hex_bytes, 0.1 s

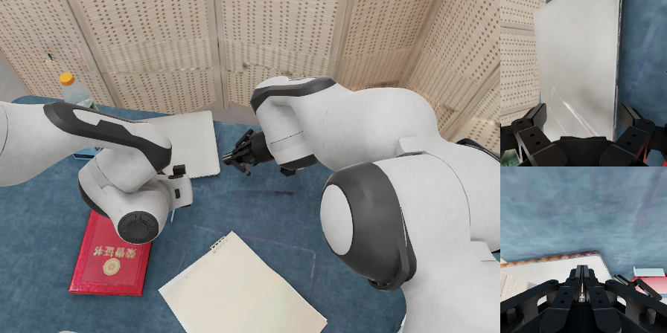R -52 850 515, -74 67 12, -16 0 -99, 1. L -230 860 489, -11 67 74, 10 74 -66, 85. Camera 903, 0 87 50, 100 0 0

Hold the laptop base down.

802801805800800800FFF8017E781B800800800001
